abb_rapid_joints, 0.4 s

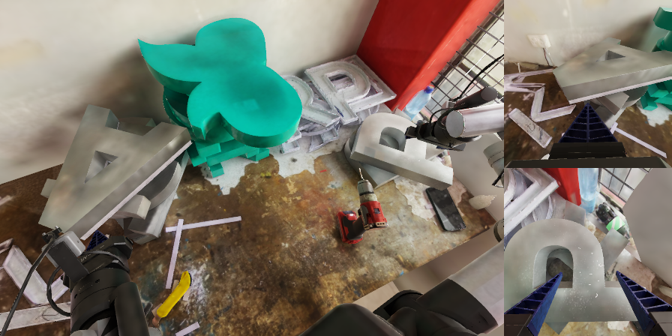R joints 62 -107 -59 -62 -100 64 -61, 301 -744 141, 27 -41 -87, -82 -57 1, 103. L joints -67 76 -22 -128 47 92 27, 510 250 303, 90 8 -42, 9 -100 -1, 0. Camera 225 23 840, 40 -25 -88, -54 -84 0
T_ROB_R: MoveAbsJ [62.3,-107.5,-59.1,-62.1,-100.3,64.2,-61.5], vmax, fine, tool0;
T_ROB_R: g_MoveTo 103.1;
T_ROB_L: MoveAbsJ [-66.8,75.8,-21.8,-127.7,47.4,91.7,26.5], vmax, fine, tool0;
T_ROB_L: g_MoveTo 0.0;

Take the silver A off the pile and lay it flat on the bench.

T_ROB_R: MoveAbsJ [60.8,-107.0,-61.0,-61.2,-99.0,66.5,-61.8], vmax, fine, tool0;
T_ROB_R: g_MoveTo 103.3;
T_ROB_L: MoveAbsJ [-68.8,75.4,-24.6,-126.9,46.0,91.8,25.0], vmax, fine, tool0;
